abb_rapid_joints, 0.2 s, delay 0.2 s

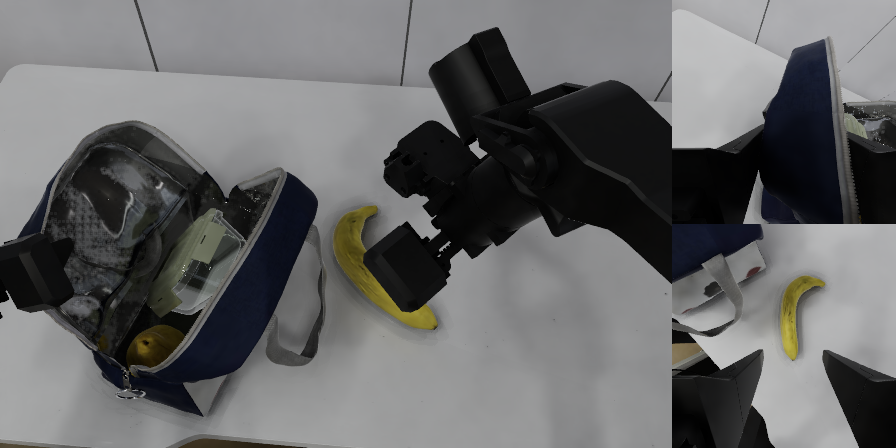R joints 29 87 79 -60 -6 -15, 295 -123 182, 28 27 -92, 71 -70 1, 55. L joints 1 40 28 -19 18 -22, 271 260 166, 83 -29 -49, -4 -89 46, 50. Camera -32 -49 673, 57 3 -82, 6 -100 0
T_ROB_R: MoveAbsJ [29.1,87.4,79.5,-60.1,-5.9,-15.3], vmax, fine, tool0;
T_ROB_R: g_MoveTo 54.6;
T_ROB_L: MoveAbsJ [1.4,40.1,28.4,-18.9,18.1,-21.6], vmax, fine, tool0;
T_ROB_L: g_MoveTo 50.2;

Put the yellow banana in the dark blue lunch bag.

T_ROB_R: MoveAbsJ [29.7,92.1,71.3,-49.6,-5.6,-15.7], vmax, fine, tool0;
T_ROB_R: g_MoveTo 54.5;
T_ROB_L: g_MoveTo 43.2;
